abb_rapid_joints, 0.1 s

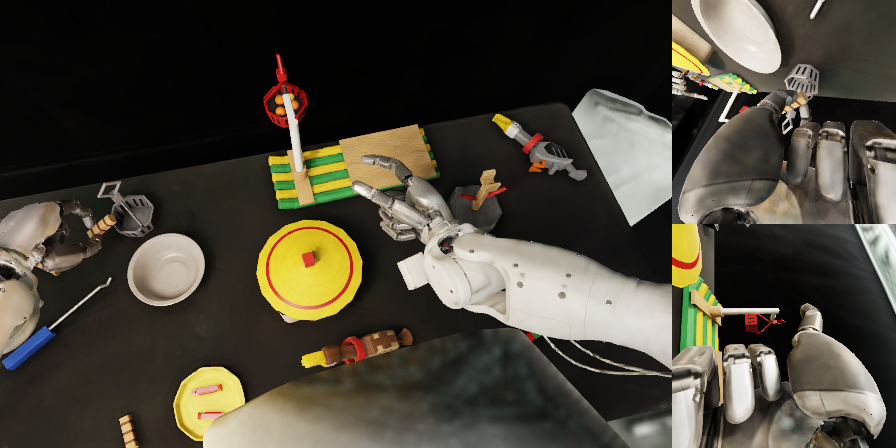R joints 64 -44 -2 87 -5 -29 22, 533 -73 144, 43 90 8, -71 29 64, 95, tips -69 -36 200, -71 -150 200, -28 -75 100, -8 -78 94, 10 -86 82. L joints 97 -60 -34 74 -65 -17 1, 556 356 95, 26 -36 -89, 91 39 11, 12, tips -42 85 191, -43 106 192, -26 77 97, -6 80 93, 13 86 84. Camera 180 34 788, 41 -8 -91, -20 -98 0
T_ROB_R: MoveAbsJ [63.9,-43.6,-1.8,86.9,-5.1,-29.4,22.5], vmax, fine, tool0;
T_ROB_R: g_MoveTo 95.0;
T_ROB_R: Set_thumb [-68.5,-35.9,199.9];
T_ROB_R: Set_index [-71.5,-149.7,199.8];
T_ROB_R: Set_middle [-28.3,-74.7,99.6];
T_ROB_R: Set_ring [-8.4,-78.1,93.6];
T_ROB_R: Set_little [9.9,-85.9,81.8];
T_ROB_L: MoveAbsJ [97.3,-60.4,-34.2,74.0,-64.5,-17.0,1.0], vmax, fine, tool0;
T_ROB_L: g_MoveTo 12.1;
T_ROB_L: Set_thumb [-42.2,85.4,191.4];
T_ROB_L: Set_index [-42.8,106.0,192.2];
T_ROB_L: Set_middle [-25.9,77.2,97.3];
T_ROB_L: Set_ring [-5.6,79.5,93.1];
T_ROB_L: Set_little [13.2,86.3,83.9];

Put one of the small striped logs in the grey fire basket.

T_ROB_L: MoveAbsJ [93.9,-58.8,-30.3,71.7,-54.3,-15.3,-5.0], vmax, fine, tool0;
T_ROB_L: g_MoveTo 0.0;
